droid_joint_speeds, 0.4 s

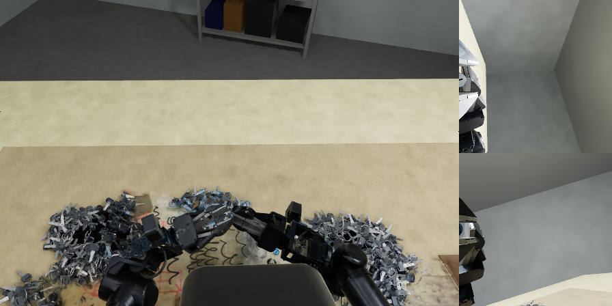R joints -16 -21 22 -74 -132 60 5, 446 -7 217, 34 91 26, -20 33 -92, 17. L joints -5 20 -23 -89 30 -19 -53, 436 21 230, 30 -91 30, -94 -33 -7, 29. Camera -10 26 967, 66 -2 -75, -2 -100 1

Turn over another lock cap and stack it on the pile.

[0.00, 0.00, 0.00, 0.00, 0.00, 0.00, 0.00, 0.89, -0.02, 0.06, -0.06, 0.00, 0.04, -0.03, 0.05, 0.90]
